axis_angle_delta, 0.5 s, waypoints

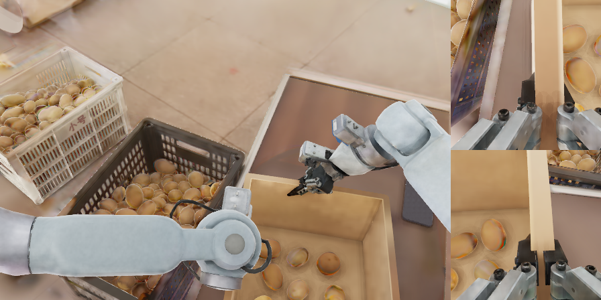R 608 -207 159, 14 57 -81, 97 -23 0, 5. L 486 -77 145, 45 -10 -89, -23 -97 0, 5. Camera 68 -26 926, 66 -4 -75, -6 -100 0

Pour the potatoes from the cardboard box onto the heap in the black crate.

right position: 0.2 0.1 5.3; rotation: -0.13 -0.99 -0.05 0.3; gripper: 0.0
left position: 0.0 -0.1 5.4; rotation: 0.61 -0.28 -0.75 0.2; gripper: 0.0
